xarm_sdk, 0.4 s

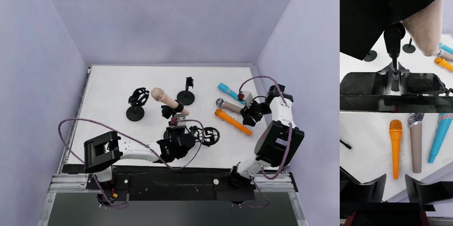R 301 -396 123, 31 37 -88, 79 -62 1, 57. L 255 -11 187, 99 11 -6, 11 -99 0, 10. Camera -156 9 966, 50 0 -87, 0 -100 0
right.set_servo_cartesian([301.1, -396.0, 122.9, 179.1, -28.8, 52.3])
right.set_gripper_position(559)
left.set_servo_cartesian([254.9, -11.4, 187.2, -178.6, -86.5, 4.8])
left.set_gripper_position(99)

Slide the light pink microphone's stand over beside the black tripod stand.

right.set_servo_cartesian([301.1, -396.1, 122.6, 179.0, -28.9, 52.4])
right.set_gripper_position(562)
left.set_servo_cartesian([254.7, -10.7, 183.1, -140.0, -85.9, -32.7])
left.set_gripper_position(0)
